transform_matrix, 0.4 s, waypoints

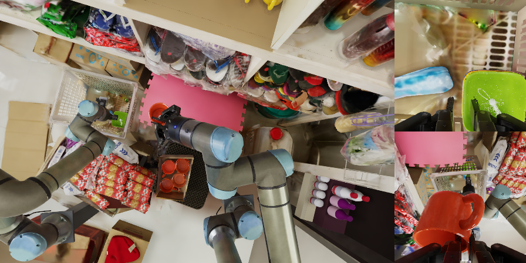R 459 -129 482, 31 63 -71, -91 41 -3, 10. L 567 210 -90, 0 0 -100, -25 -97 0, 24. Camera 373 -228 1202, 6 -5 -100, -8 -100 4
right matrix: -0.275 -0.911 0.306 0.459 -0.661 0.410 0.629 -0.129 -0.699 -0.029 -0.715 0.482; gripper: 0.010
left matrix: 0.969 -0.248 -0.004 0.567 -0.248 -0.969 0.003 0.210 -0.004 -0.002 -1.000 -0.090; gripper: 0.024

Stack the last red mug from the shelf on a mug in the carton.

right matrix: -0.050 -0.991 0.123 0.343 -0.717 0.121 0.686 -0.126 -0.695 -0.054 -0.717 0.369; gripper: 0.000
left matrix: 0.969 -0.246 -0.003 0.567 -0.246 -0.969 0.003 0.210 -0.004 -0.003 -1.000 -0.089
